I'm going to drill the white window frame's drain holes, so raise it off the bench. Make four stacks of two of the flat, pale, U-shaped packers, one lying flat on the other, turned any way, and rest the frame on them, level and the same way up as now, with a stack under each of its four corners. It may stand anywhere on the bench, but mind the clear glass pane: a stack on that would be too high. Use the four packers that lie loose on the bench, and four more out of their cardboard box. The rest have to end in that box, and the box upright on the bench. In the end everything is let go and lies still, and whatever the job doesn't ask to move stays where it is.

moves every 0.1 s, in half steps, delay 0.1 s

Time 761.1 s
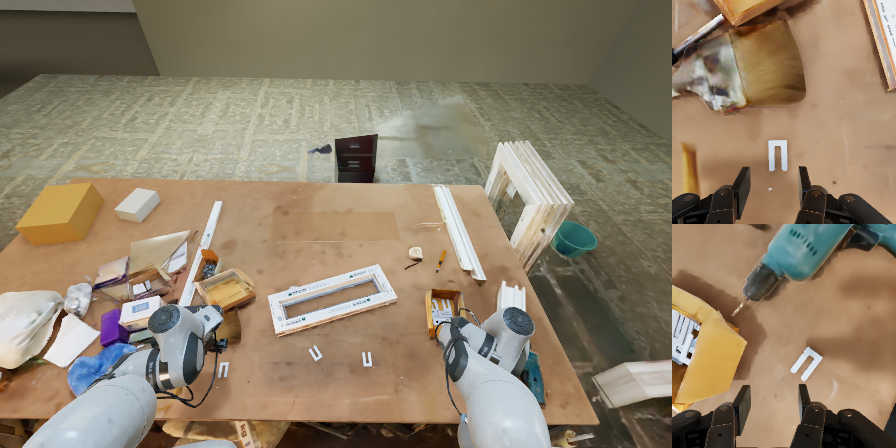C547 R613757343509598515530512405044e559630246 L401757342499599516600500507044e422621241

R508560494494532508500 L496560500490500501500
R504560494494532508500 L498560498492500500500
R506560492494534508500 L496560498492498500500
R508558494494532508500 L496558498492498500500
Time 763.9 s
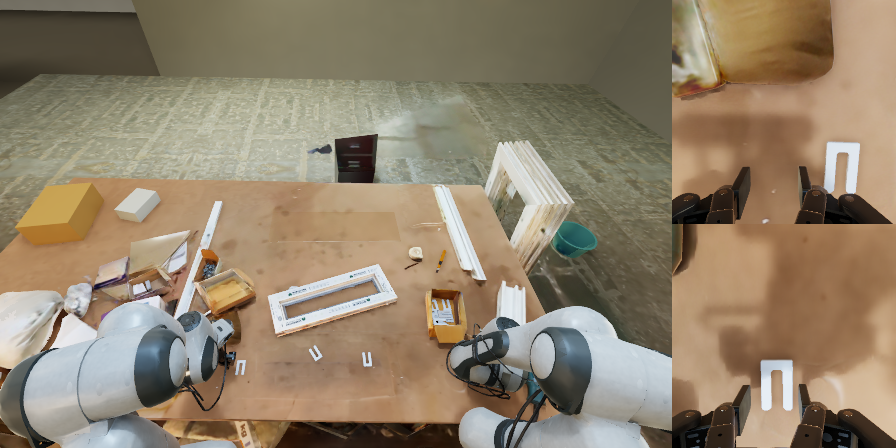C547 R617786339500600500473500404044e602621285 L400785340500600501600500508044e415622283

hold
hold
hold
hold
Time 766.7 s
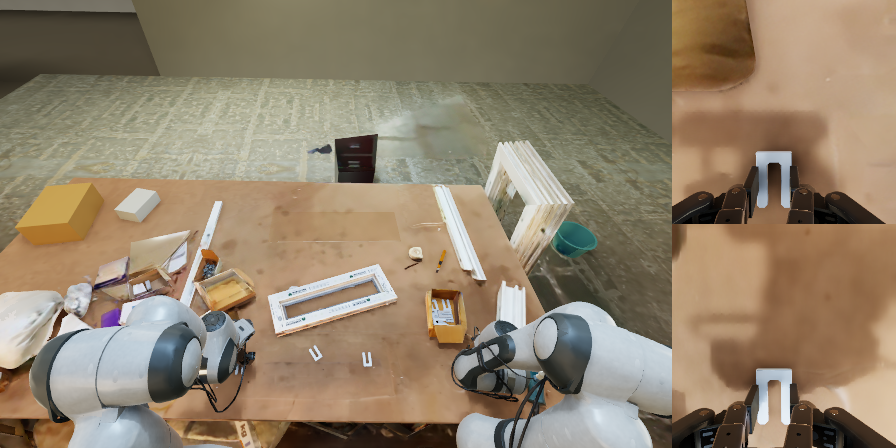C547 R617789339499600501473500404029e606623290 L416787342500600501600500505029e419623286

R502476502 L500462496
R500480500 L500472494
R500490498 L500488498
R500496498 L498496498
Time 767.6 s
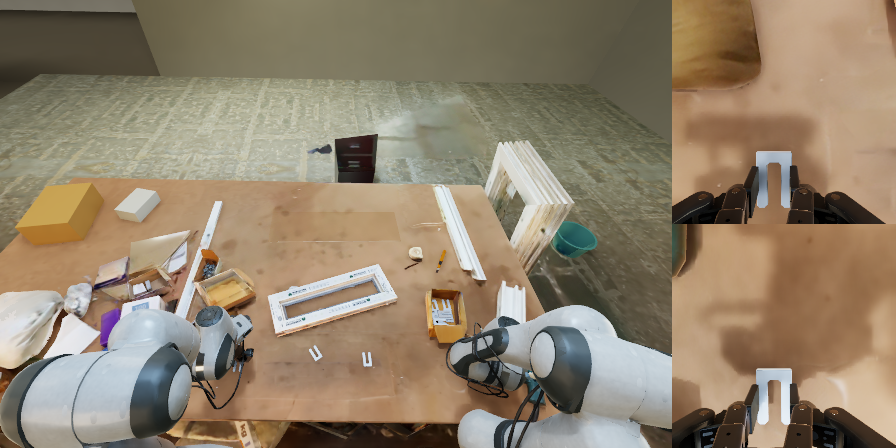C547 R617786339499600500473500404029e602621285 L416781342500600501600500505029e419620277

hold
hold
R479498509 L516500505
R459498520500496498490 L531500510
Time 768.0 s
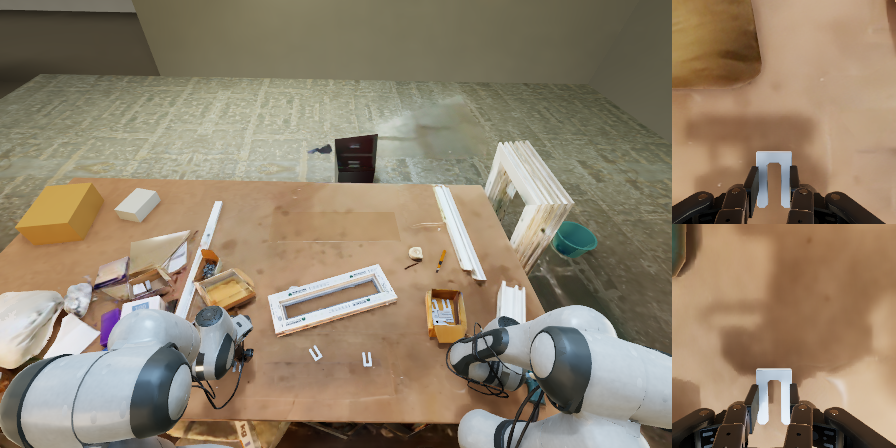C547 R616786340499600500473500404029e601621286 L416781342500600501600500505029e420621278

R440496528 L547502517
R442496529500496500490 L549504517
R442496529500494502490 L547504517
R440498528 L547502517
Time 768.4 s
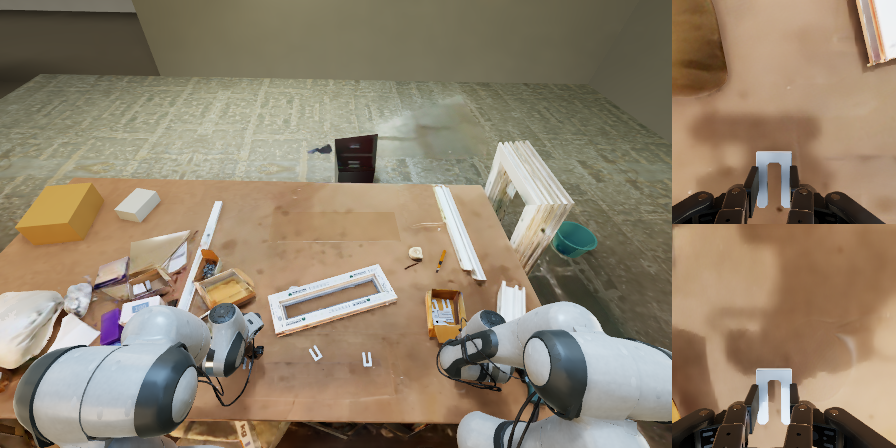C547 R604784345500600501478501403029e599622287 L426781345500600501600500505029e422621280

R438500528498496500490 L547502517
R442500529 L547504517
R444498529500496500490 L545504517
R442498529500494502490 L547504517
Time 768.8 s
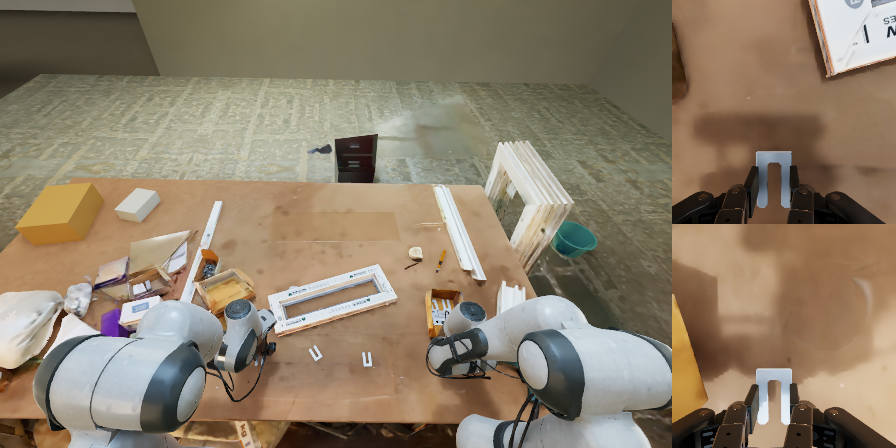C547 R591784351500600501481501402029e597622289 L436781348500600501600500505029e424622283

R438498528 L547506517
R440498530498496500490 L547508517
R442500529498494500490 L541516517
R446502527 L537518514
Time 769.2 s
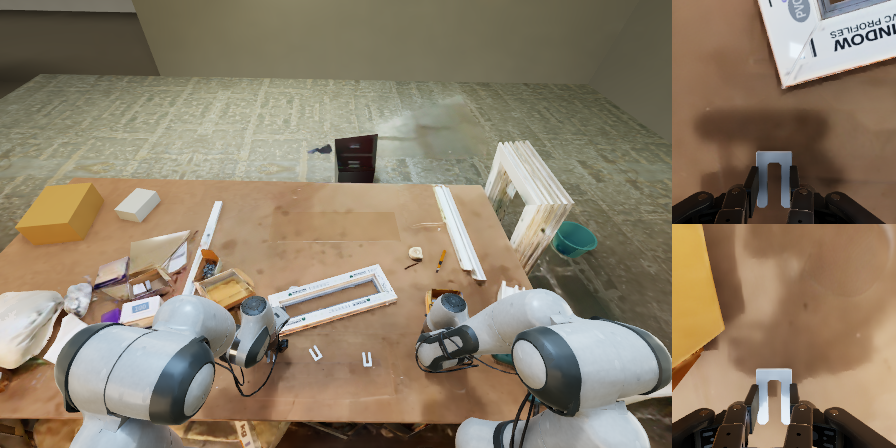C547 R579783357500600500485500401029e596623293 L446783351500600500600500505029e426624287

R467504518 L521514509
R473508514500498500490 L512512507
R475512513 L504512504
R467514516500496500490 L506514504
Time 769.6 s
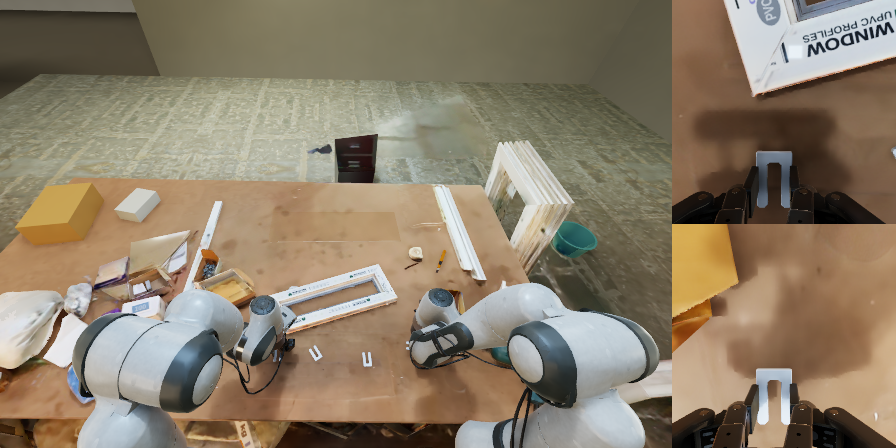C547 R572784360500600500486500401029e596625297 L449786352500600500600500505029e427625291

R479510513 L506510504
R491512509 L504508504
R494516504 L502508502
R490518503 L502510502
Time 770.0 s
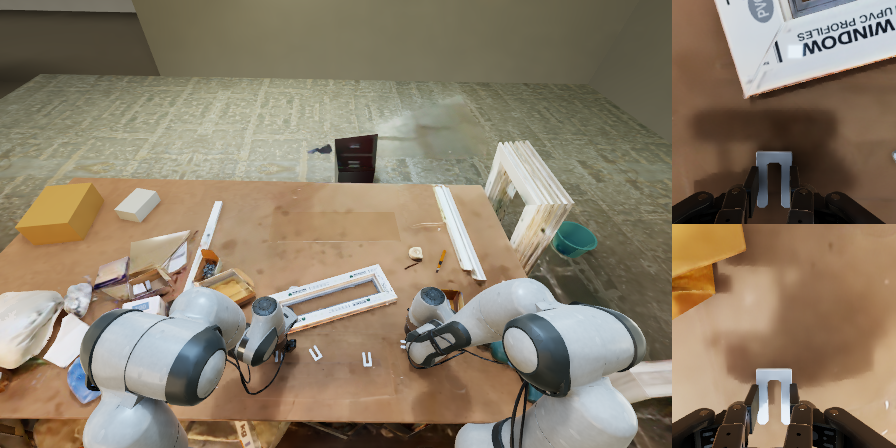C547 R569786362500600500487500401029e596627301 L450787352500600500600500505029e428626293

R492514506 L500508504
R496512506 L500508504
R498514504 L500508502
R500514502 L502508502
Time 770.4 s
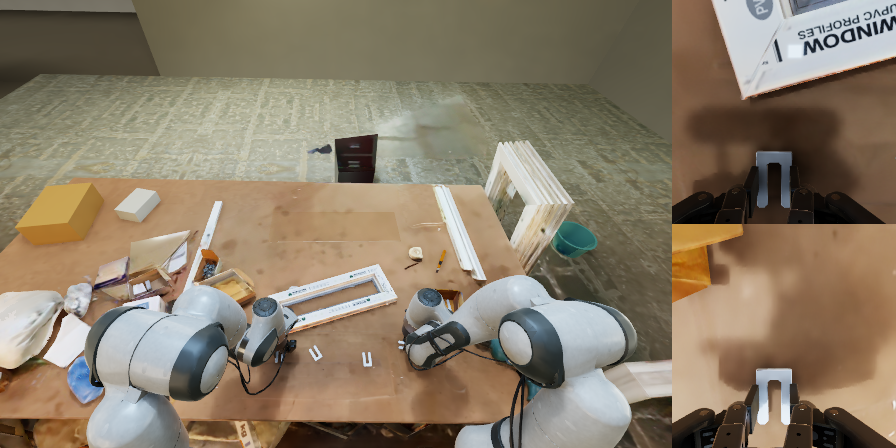C547 R568789362500600500487500401029e596628304 L450789352500600500600500505029e428627295

R500510502 L502506502
R498506502500500500516 L500504504500498500515
R498504502500500500516 L500504504500498500515
R498504502500500500516 L500502502500500500515
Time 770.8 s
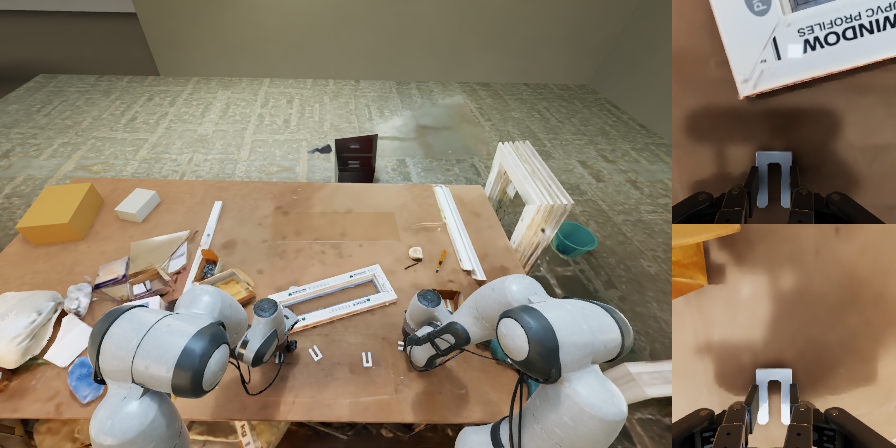C547 R568790362500600500487500401035e596629305 L450789352500600500600500506035e428628296

R500504502500500500509 L500502502500500500509
R500504502
hold
hold
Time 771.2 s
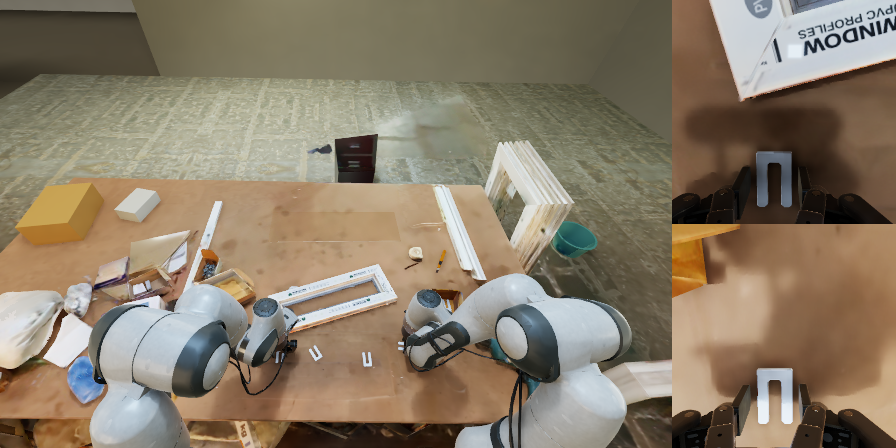C547 R568790362500600500487500401045e596629305 L450790353500600500600500505044e428627295

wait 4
R500494500 L500492500
R500490500 L500482500
R500476500 L512456497
R502468498 L522438493
R512450503500498500494 L545454493
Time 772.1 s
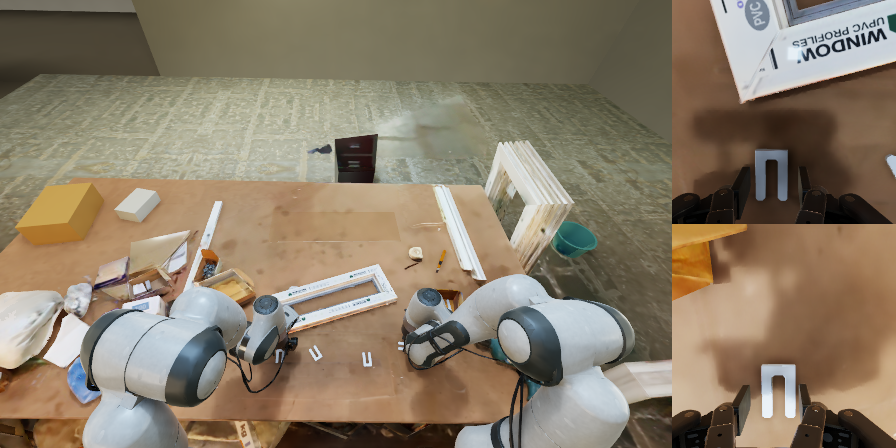C547 R568787363500600500487500401045e596627301 L452782353500600501600500506044e428626292

R520438507500498500494 L557484493
R533436516498496500495 L566508494
R535444520 L564506500
R521470513 L534500500
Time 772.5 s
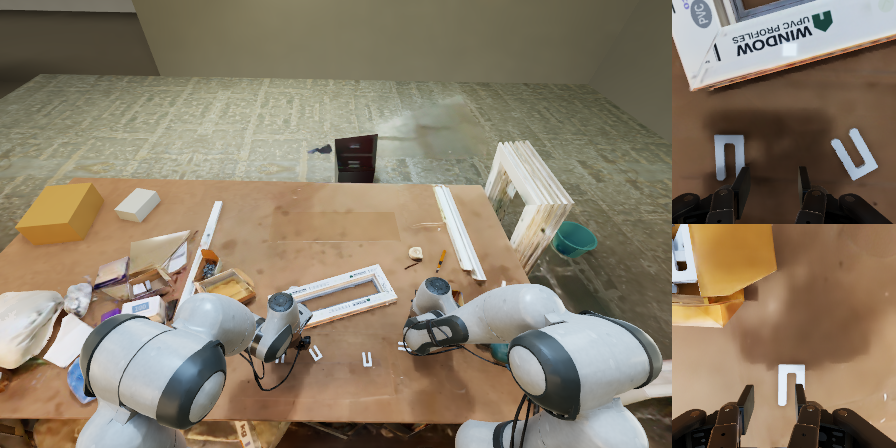C547 R573774367500600501489501401039e594623291 L465781352501600500600499506044e431625288

R523476513500496500500 L536502498
R529470518 L546502497
R539462524 L570504496
R535470520498496500500 L568504496
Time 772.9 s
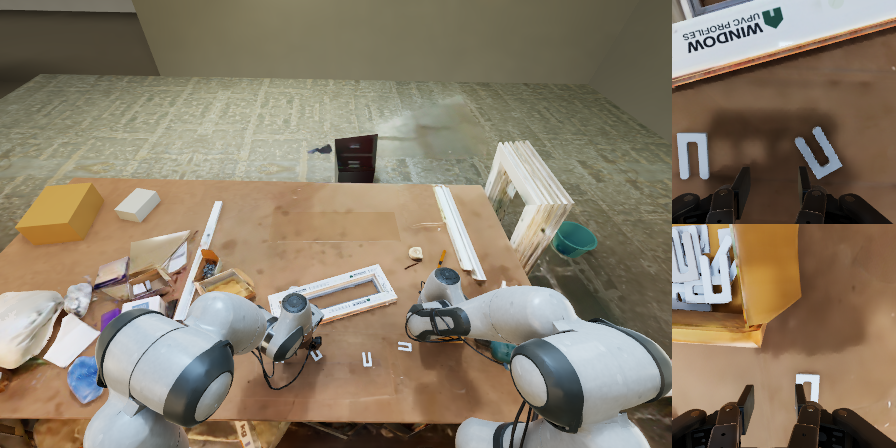C547 R580768372500600501491501400038e593622287 L476781351501600500600499505044e434626291

R529480520 L560504500
R535480522 L560504500
R535482522498498502500 L564504498
R533486522498496502500 L562502498
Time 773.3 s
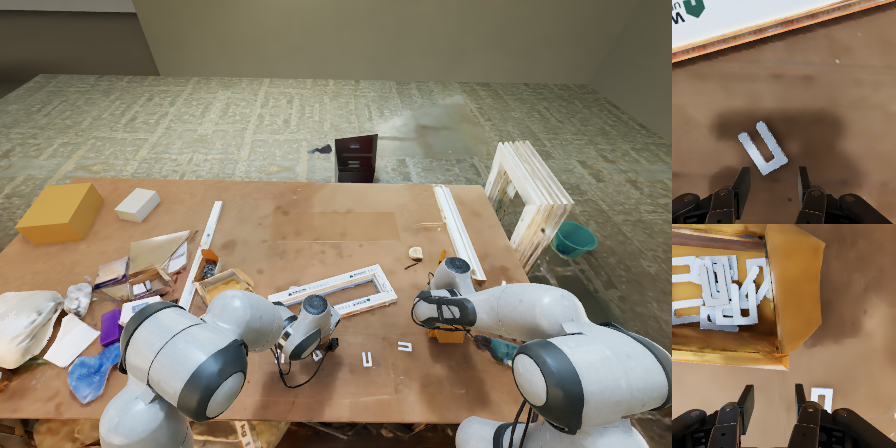C547 R586764377500600501493501400038e594621287 L489782351501600500600499506044e439629294

R535492524 L562504498
R534494526498496500500 L562504498
R536498526 L564504498
R536498526 L562502498
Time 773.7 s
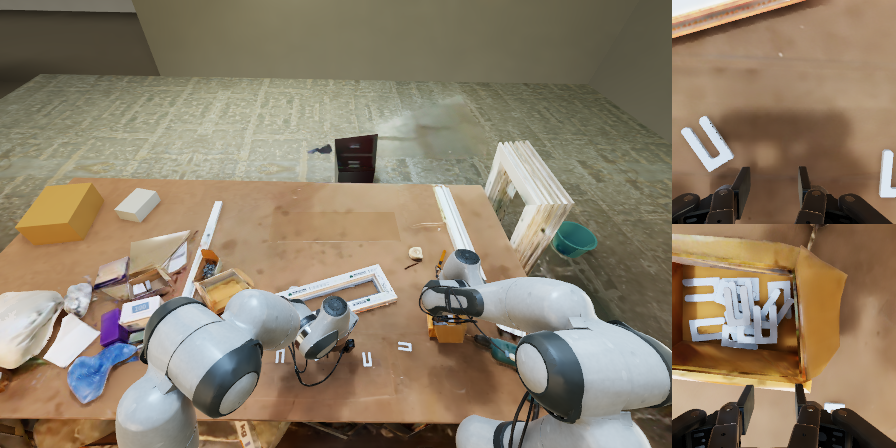C547 R594762382500600501495500400038e597622289 L503783351501600500600499506044e444632297

R536500526500496500500 L562502498
R536500526 L562504500
R533500524 L560504500
R529500520498498500500 L552502499
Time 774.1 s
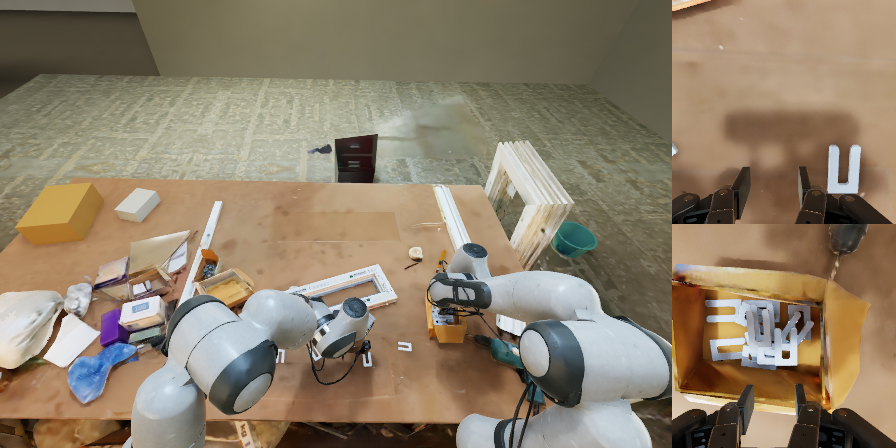C547 R601763388500600501497501400038e601624293 L516784350501600500600499506044e450635299

R519498513 L536500500
R513498509 L528500502
R512498507 L524502501
R512500507500498500500 L524502499
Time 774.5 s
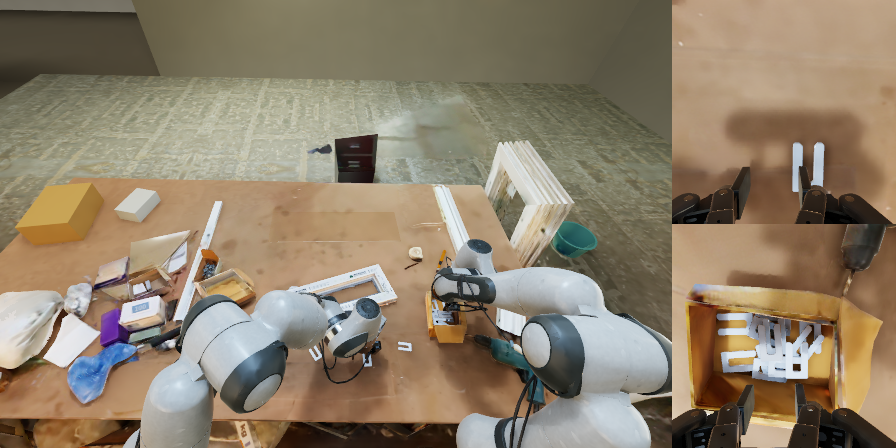C547 R605762391500600501497501400038e603625295 L524784350501600500600499506044e453638300

R510500505 L520500499
R506500502 L514498501
R506500504 L512498501
R508500504 L512500499
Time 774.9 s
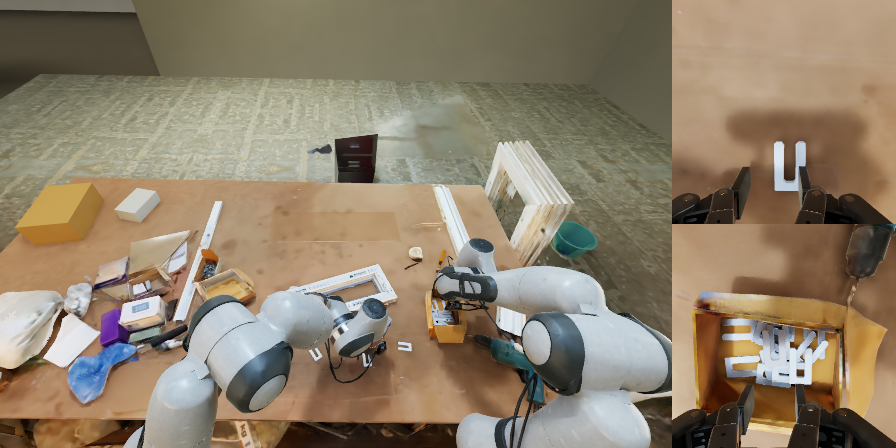C547 R606762392500600501498501400038e604625296 L527784350501600500600499506044e455639301

R508500504498498502500 L514500499
R506500502 L512500501
L506500502
hold
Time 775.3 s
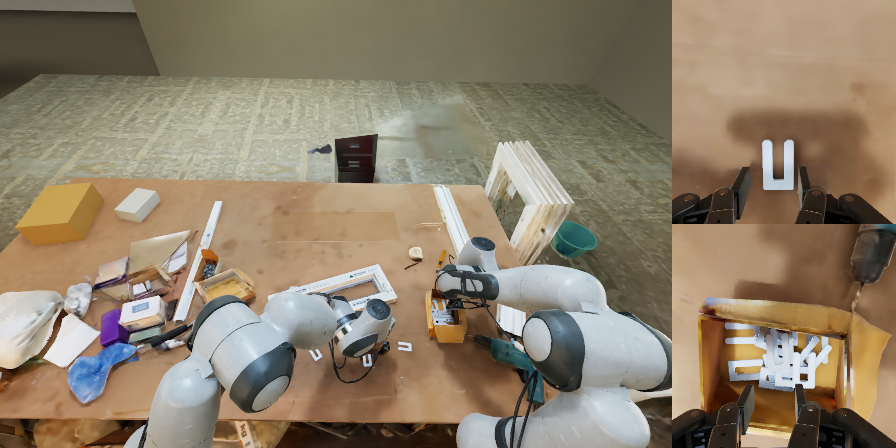C547 R608763393500600500499500400038e605626297 L530785350500600500600500506044e456640301

hold
hold
hold
hold
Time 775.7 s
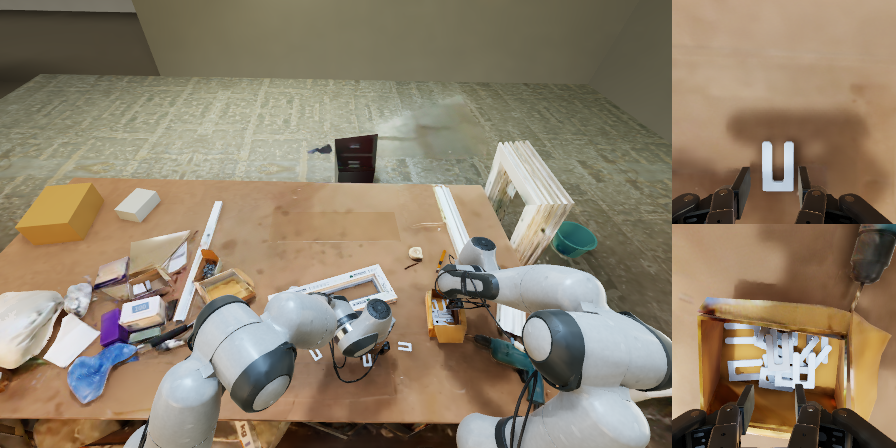C547 R608763393499600500499500400038e605626297 L530785350500600500600500506044e457641301

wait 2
R514518501500496492500 L500508500
R528538502501494486500 L502518502
R532560506501494484500 L504524502
R528566508501494486500 L506520504
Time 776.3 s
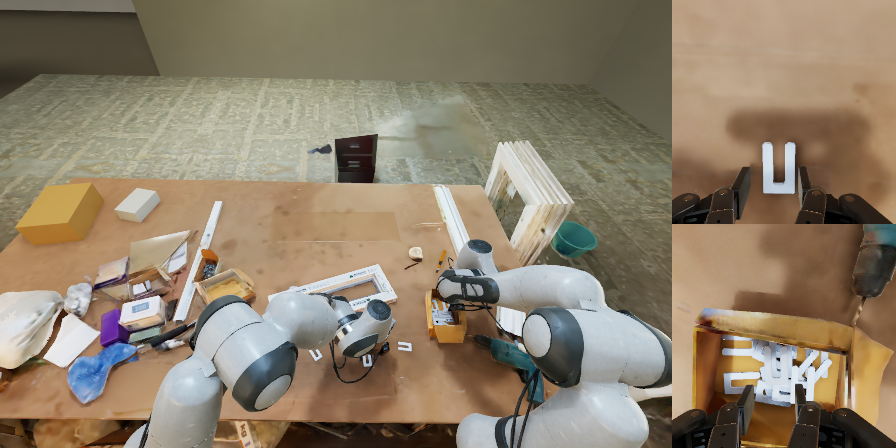C547 R612769392507600500503500400038e607628301 L530787350500600500600500506044e457641302

R520562507502498492500 L502512502
R512560505 L502508502
R508548504 L502510500
R506536504 L502510500
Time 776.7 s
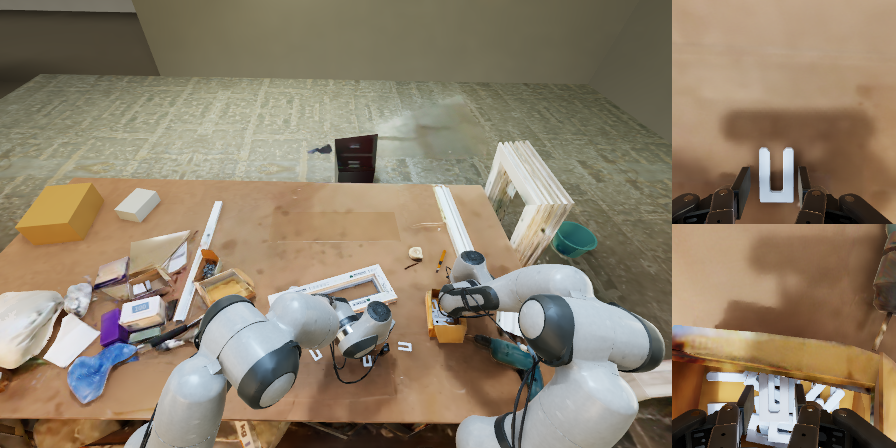C547 R615781393509600501504500400038e611633308 L530789350500600500600500506044e458643303

R502520506 L502506502
R502516502 L502504502
R502514504 L502504502
R502510504
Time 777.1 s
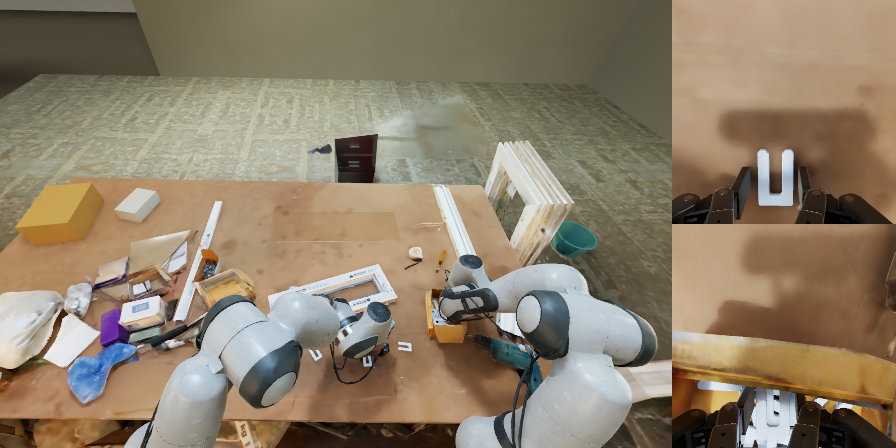C547 R615785393510600501504500400038e612635311 L530790350500600500600500506044e459643303

R500506504
R500504502
R502504502500500498489 L500500500500500500460
R500504502500500500489 L500500500500500500460
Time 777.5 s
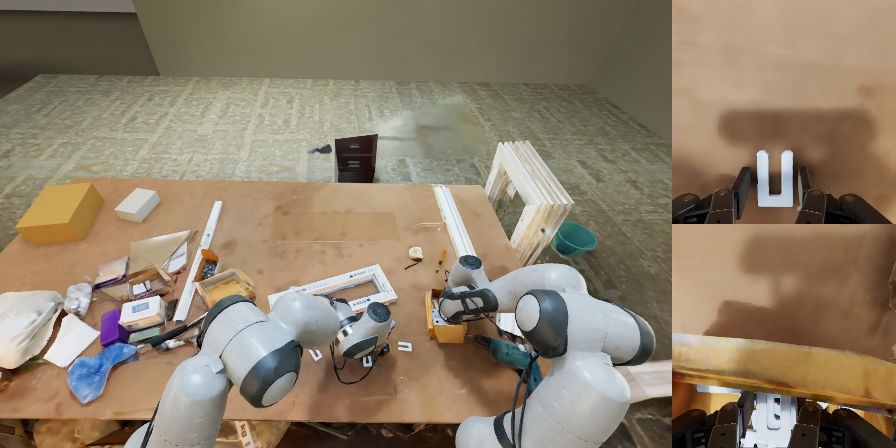C547 R615785393510599501504500400037e612635311 L530790350500600500600500506041e459644304

R500502502500500500491 L500500500500500500460
R500504498 L500500500500500500469
R498498498 L500496500500500500471
R498490498 L500492500500500500471
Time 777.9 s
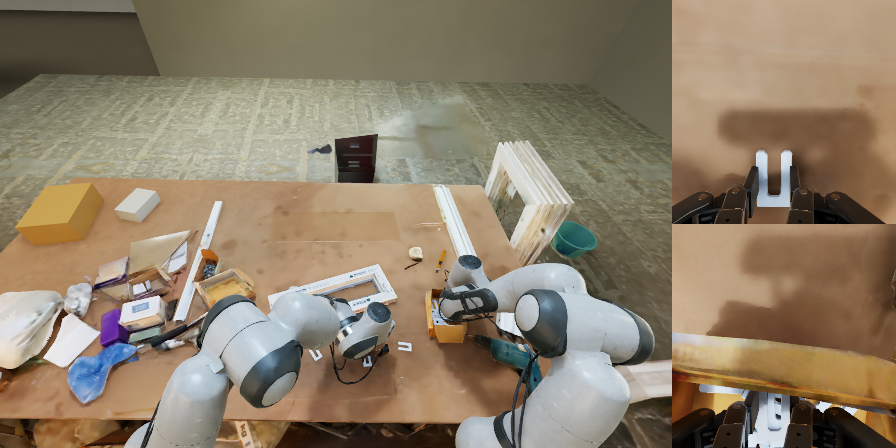C547 R615785394510599501504501400029e612635311 L530790350500600500600500506029e459643303

R496466498498500500472 L500482500500500500471
R494442498500500500472 L498474498
R494430498500500500472 L498472496
R492442494 L498478494
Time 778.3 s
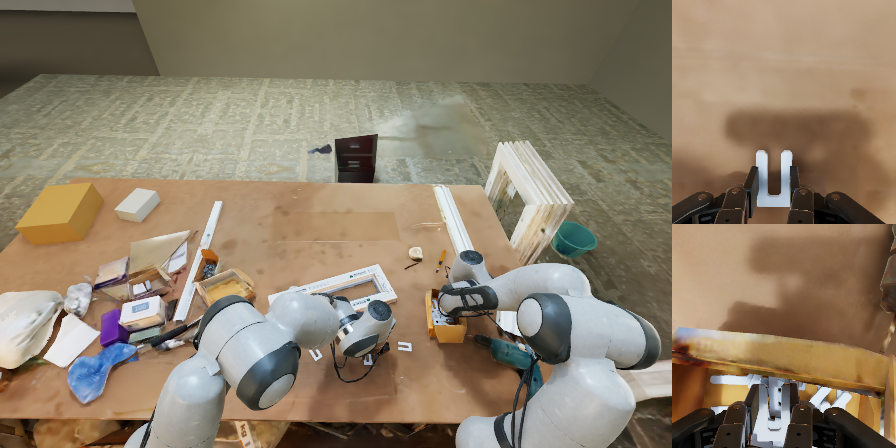C547 R614776394510599501503501400029e610632307 L530786351500600501600500506029e458642302

R494456498 L498484496
R496468500 L496488496
R498472498 L496488498
R496474498 L498490496
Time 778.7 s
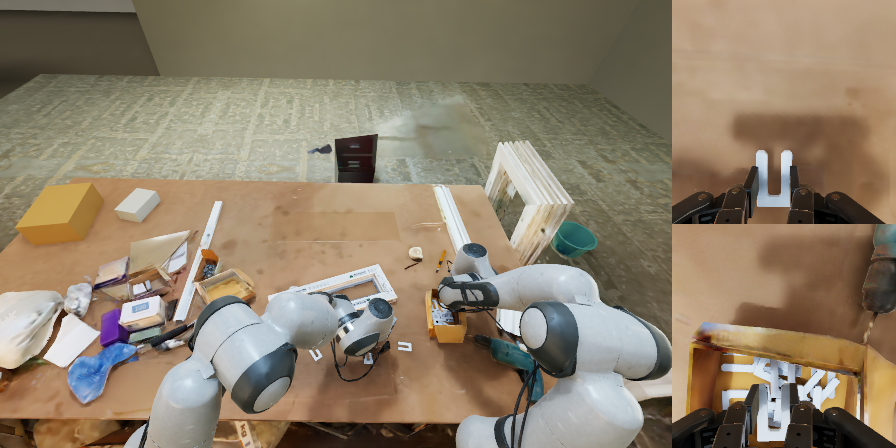C547 R614770394510599501503500400029e607628302 L530783351500600501600500506029e457640301

R498474498 L498490496
R498476496 L498490496
R498484496 L498492498
R498484498 L498494496
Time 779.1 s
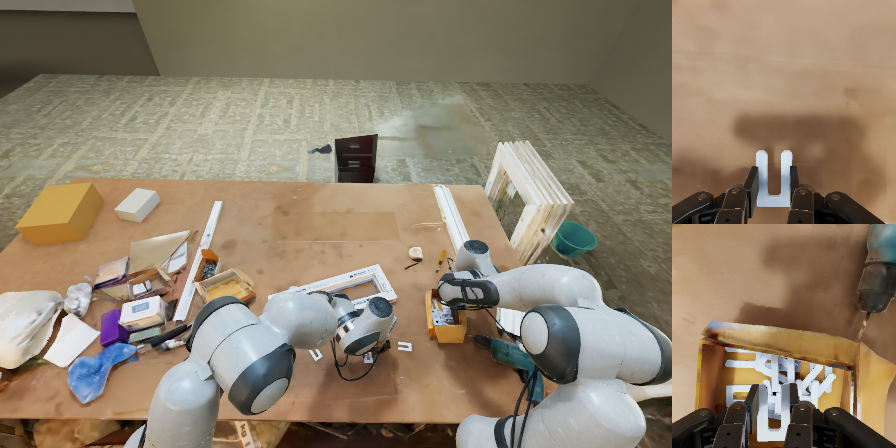C547 R613766393510599501503500400029e606627299 L530782351500600501600500506029e456639300

R498482500 L498496496
R498478498 L498494496
R498484498 L498496496
R498492498 L498496496
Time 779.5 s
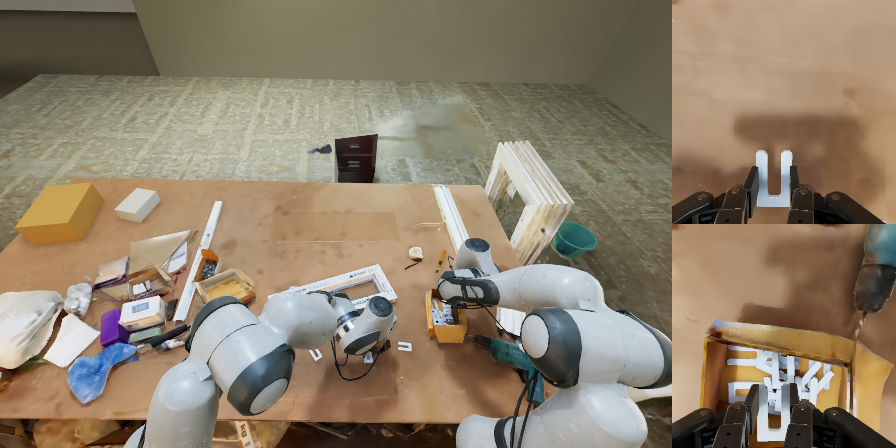C547 R613763393510599501503500400029e605626298 L530781351500600501600500506029e456639300

R500496498 L498498496
R500496500
R500496500
R498496500
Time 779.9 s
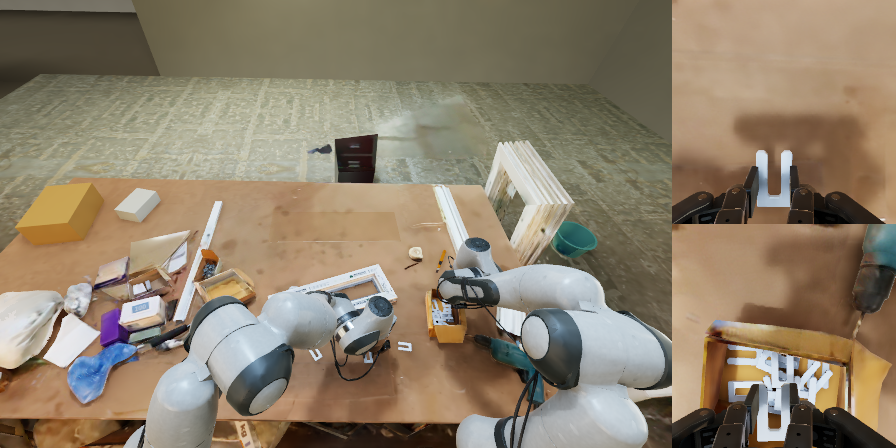C547 R613763393510599501503500400029e605626298 L530781350500600500600500506029e456639300

hold
hold
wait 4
R485500489 L478500493500496500490
R469500478 L457502485500494500490
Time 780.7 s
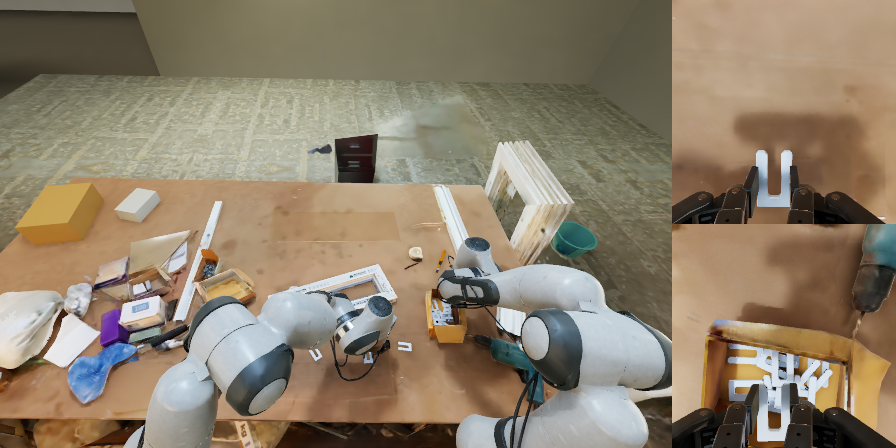C547 R612763393510600500504500400029e604625296 L529781350500600500600500506029e454638299

R456498469 L439500480502494500490
R456498469 L439500478502492500490
R456500469 L441500476500492500490
R456502471 L441502478500494498490
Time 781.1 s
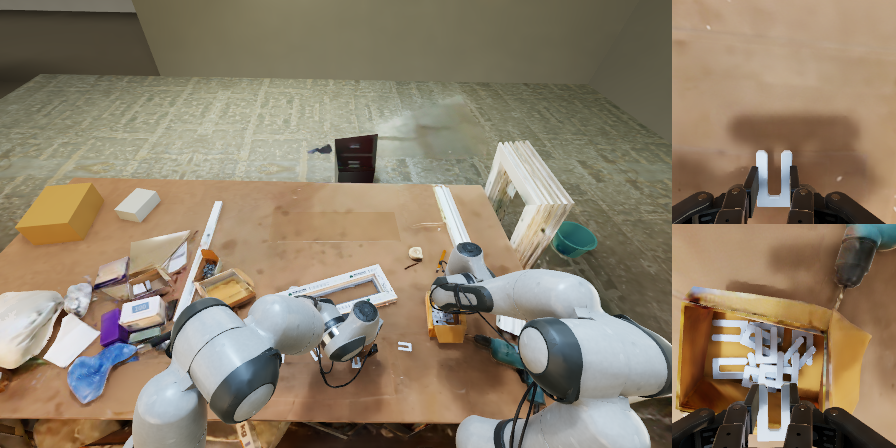C547 R603763386510599500504500400029e600624292 L516781345499600500599501512029e450633295

R456502471502502500490 L441502480500494498490
R456504471 L441502478502492498490
R458510469 L441500478502492500490
R458512469500502500490 L441500478502492500490
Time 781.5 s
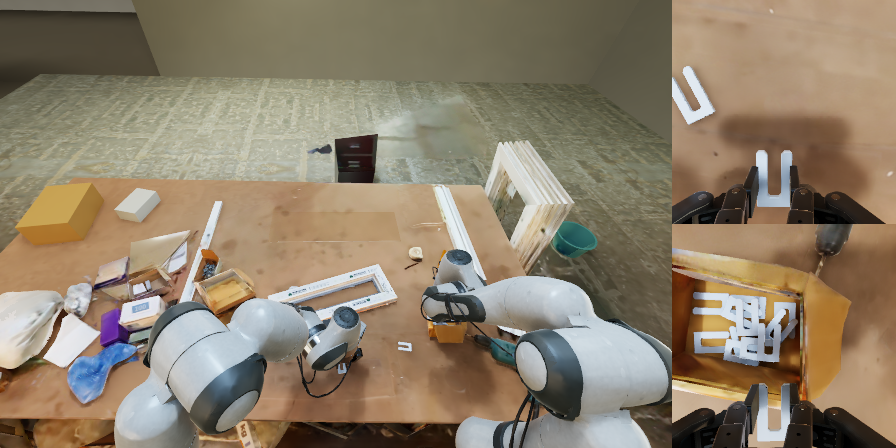C547 R593764379510599500503500400029e596622289 L503782340499600500599501517029e444629291

R460516471 L441500480500492500490
R458518473 L441500480500494498490
R460524471 L441500480500494498490
R464526472 L441500478502492498490
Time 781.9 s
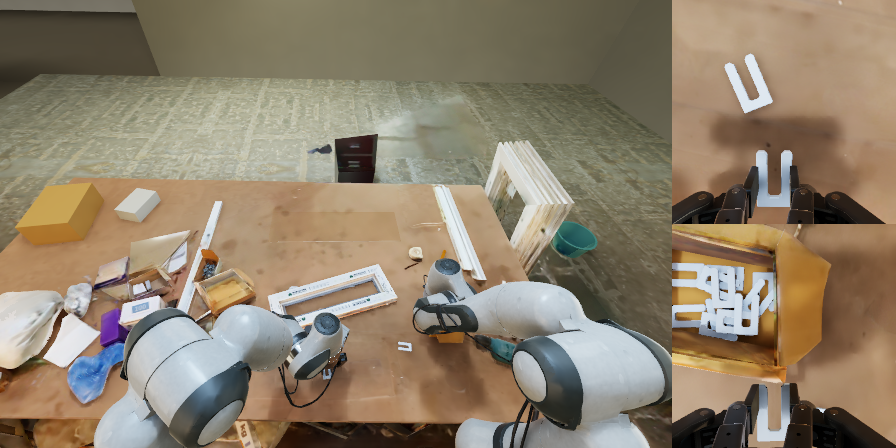C547 R585768373510600500502500400029e594622288 L490782336500600500597501523029e440626286

R467530476502502500490 L443500479502492500490
R465534478 L441500480500494500490
R465538478 L441500480500494500490
R467538478 L441500480502494498490
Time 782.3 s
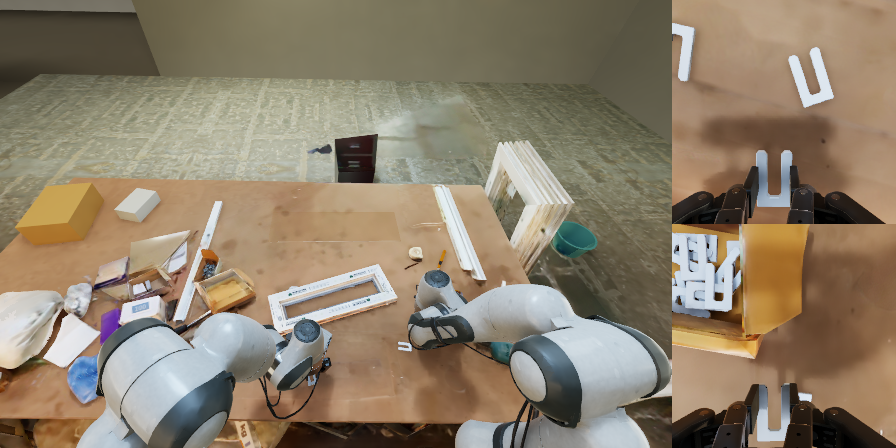C547 R578774367510600500501500400029e594623291 L477782331499600499596501528029e435623281

R471540480 L441502478502492498490
R475542484500502500490 L443502481500492498490
R484528493 L466502492
R490520499 L476506495502498500490
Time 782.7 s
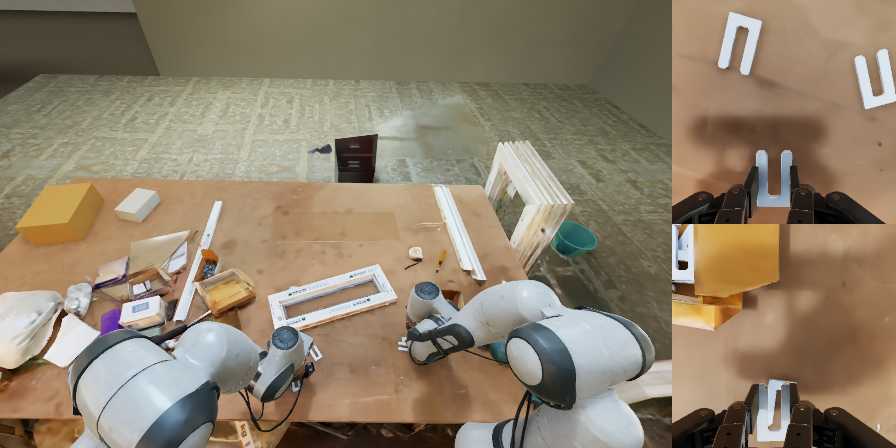C547 R573782362510600499501499400029e595625296 L465783327500600500595500532029e432621277

R494516500 L476512493
R492522498 L471516490500496500490
R494518500 L482510495
R498512504 L492512500
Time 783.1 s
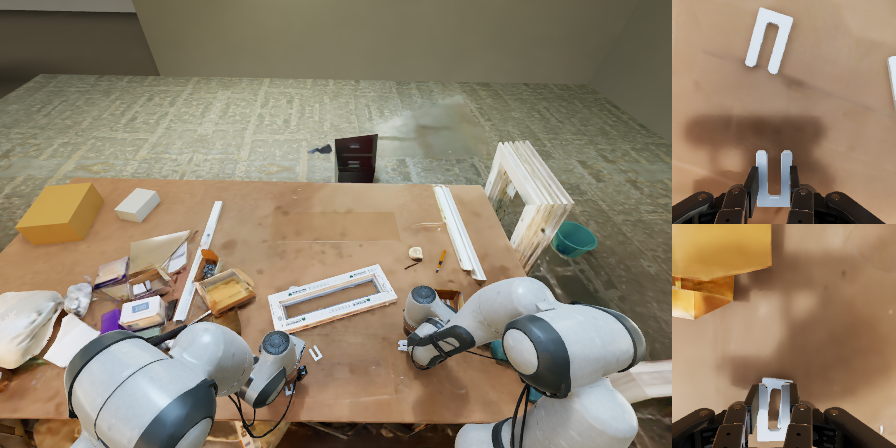C547 R572785362510600500501500400029e596626300 L461785325500600500594501534029e431621278

R496510502 L494514502
R496512502 L492518502
R498510504 L496512502
R498510504 L500512500
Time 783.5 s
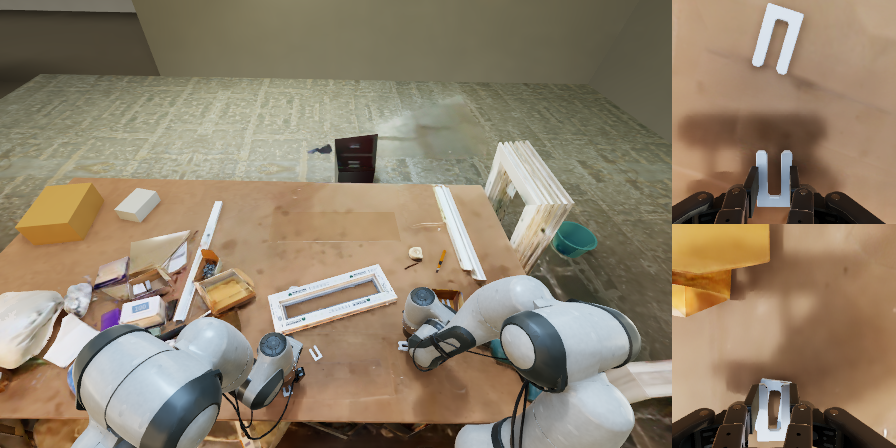C547 R571787362510600500501500400029e596627302 L459787325500600499594501534029e432622281

R498510504 L500514502
R496510502 L502512502
R498508504 L504508504
R498506504502500500514 L504504502502498500515
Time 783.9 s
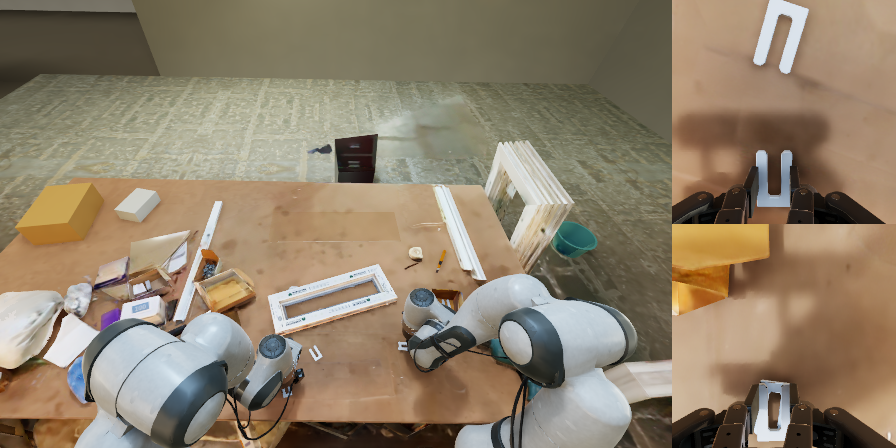C547 R571788362510600500501500400029e596628303 L459789325500600500594500534029e433623284

R498504502502500500510 L502504502502498500515
R498504502500500500510 L502502502500500500515
L502502502500500500508
hold
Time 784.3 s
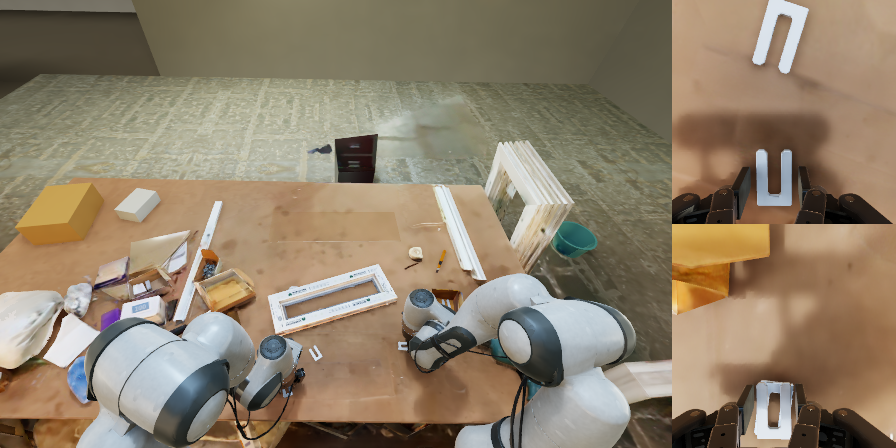C547 R571789362510599500501500400039e596628304 L459790325500600500594500535044e433624284

hold
hold
hold
hold
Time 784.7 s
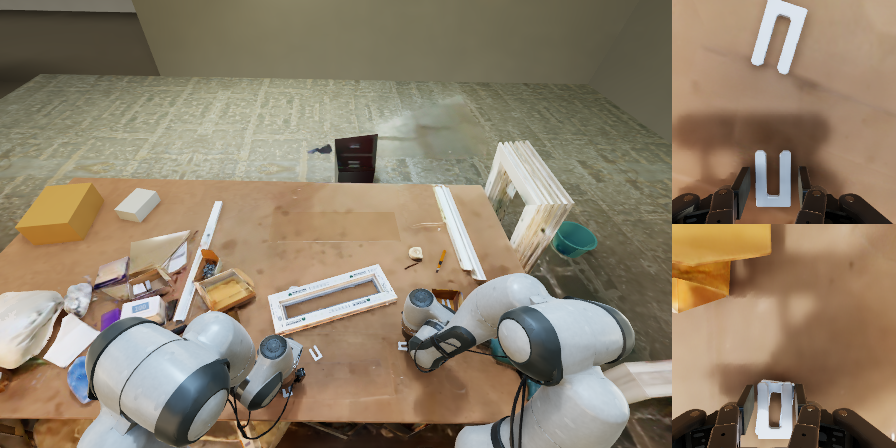C547 R571789362510600500501500400039e596629304 L459790325500600500594500535044e433624285

hold
R500492500 L500492500
R500482500 L500486500
R508450504500500500475 L502464504
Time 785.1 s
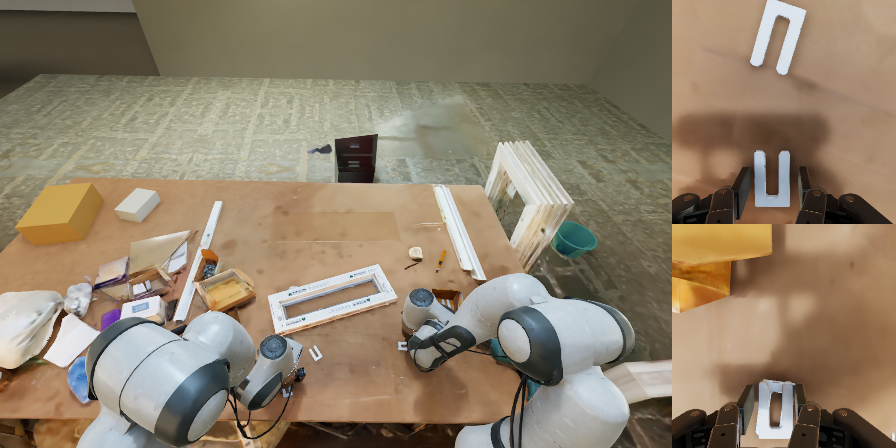C547 R571788363510600500501500400039e596627301 L459789325500600500594500535044e432623282

R516426507498502502475 L504448506500496500500
R529426514498502504478 L511458515500494500500
R533440520496500504487 L519480521498494500500
R535454524496500504500 L522496527498494500500
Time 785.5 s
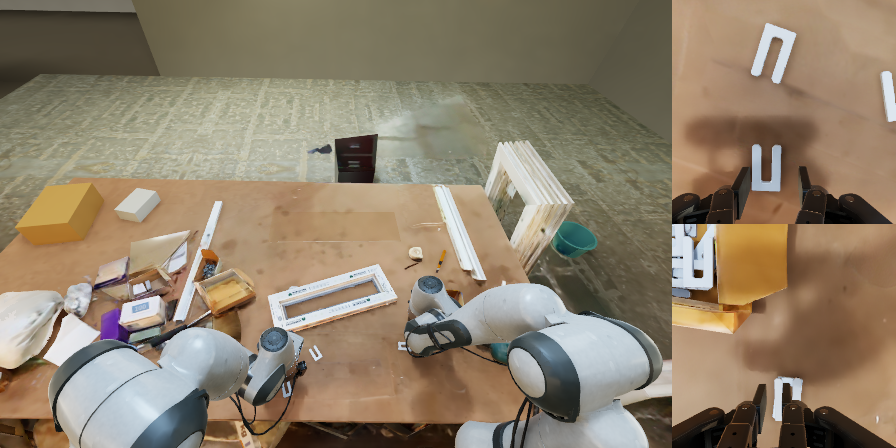C547 R576774366508600499500499400014e593623290 L462781328500600501592500539044e430621274

R538456530496502504500 L528500538498492500500
R540460530498502504500 L528502540500490500500
R548470533498500504500 L531510544500490502500
R550476535496500504500 L531510544500492502500
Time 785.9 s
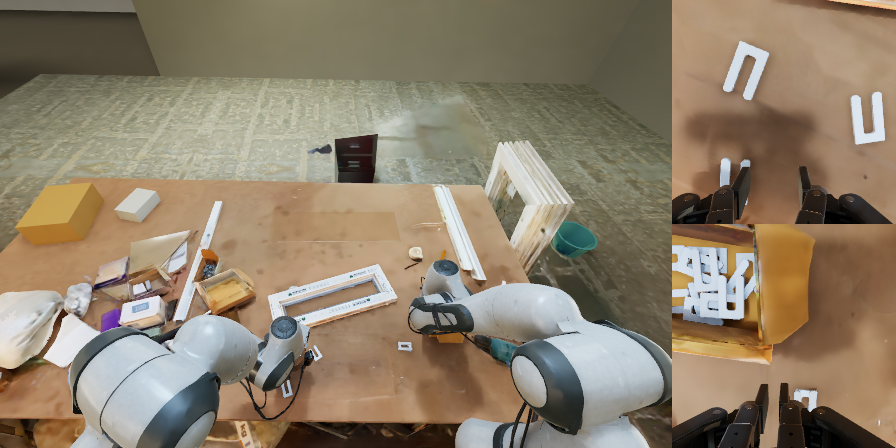C547 R585765373505600497499497400014e594622287 L468782337500600501589500545044e432622281

R548484535496502504500 L531506546498492500500
R548488537498502506500 L531506544498490500500
R548496535 L532506542498490500500
R544498533498500504500 L530506536500492502500
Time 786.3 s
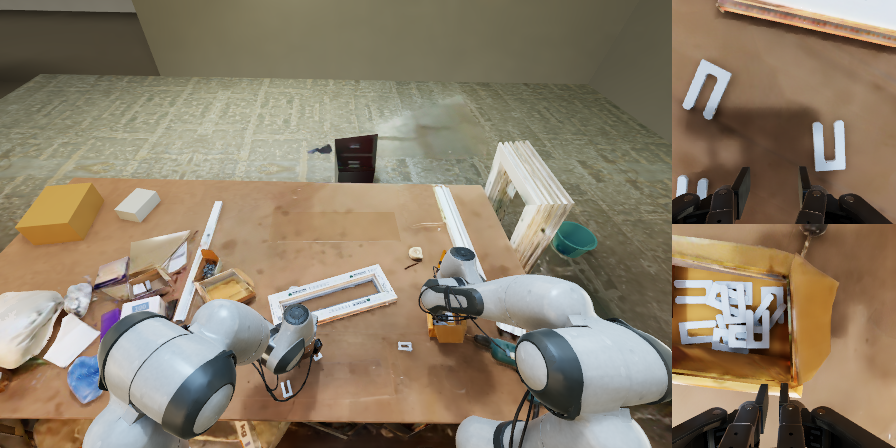C547 R595763381502600495498495400014e598623291 L475783346500600500586500551044e435625288

R529500524 L519504525
R525500520496500502500 L513502519500496500500
R523498513 L511502517
R523498515 L511502515500496500500
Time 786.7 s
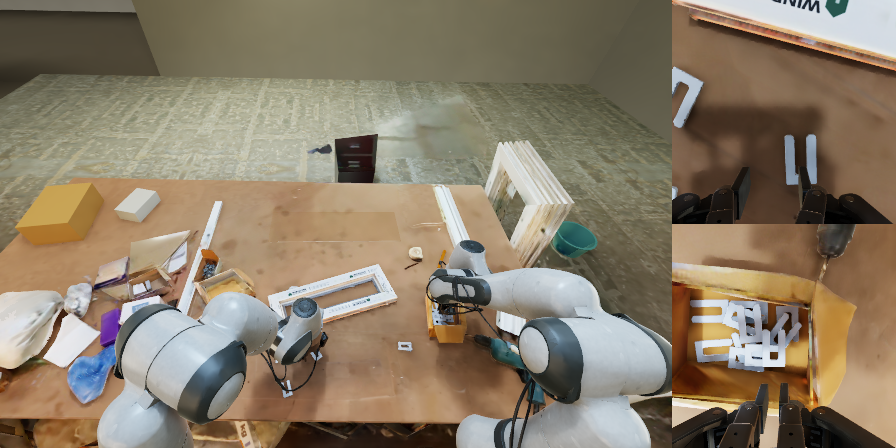C547 R601763385500600493498493400014e601624294 L479784351500600501584500554044e438628292

R519500511 L509502511
R513502509 L507500508
R511500509 L506500508498498500500
R513500509500500502500 L506500508
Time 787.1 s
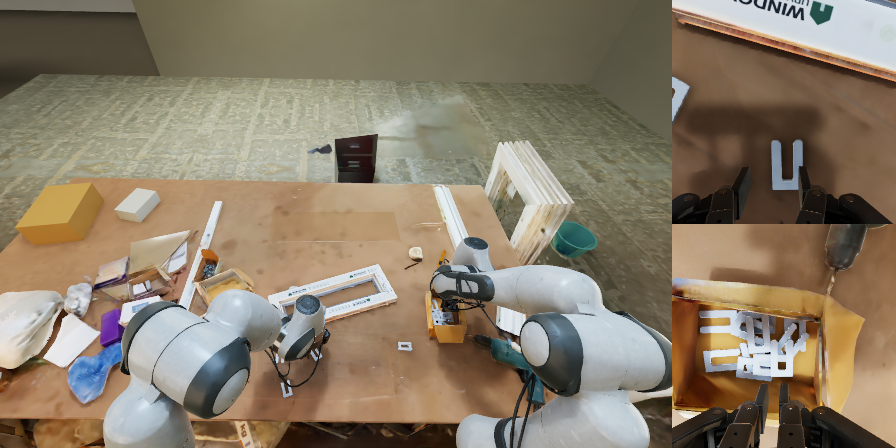C547 R604763388500600493498493400014e603625296 L480784353500600500583500555044e439629294

R513500509 L507500508
R514500507 L507500508500498500500
R506500504 L504500504
hold
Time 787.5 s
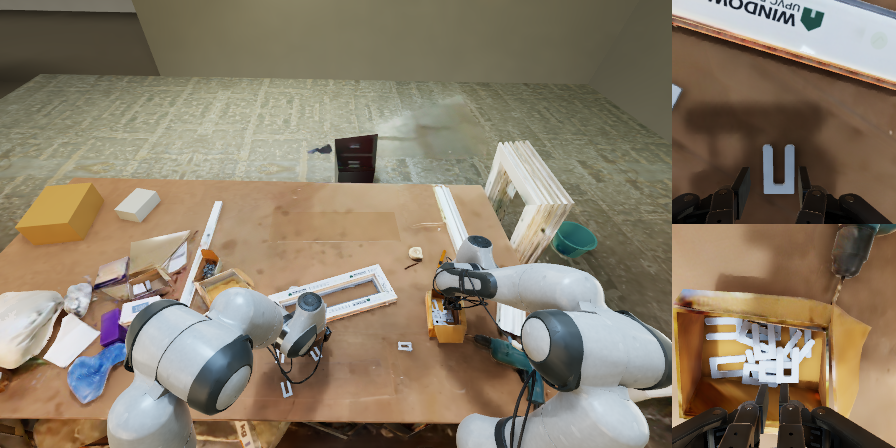C547 R606763389499600493498493400014e605626297 L481785355500600500583500556044e439629295

hold
hold
R500522496
R500544496
R500562496500502500500
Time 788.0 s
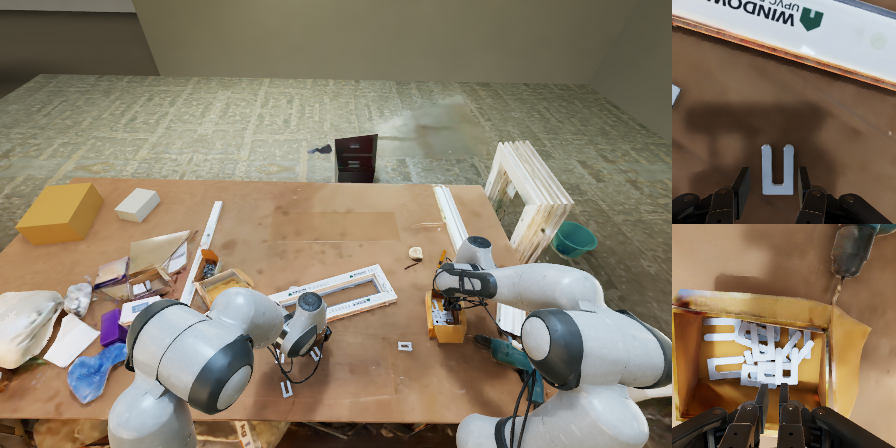C547 R606767388499600492498492400014e606627299 L481785355500600500583500556044e439629295

R502556498
R502536498
R502526500
R502524498
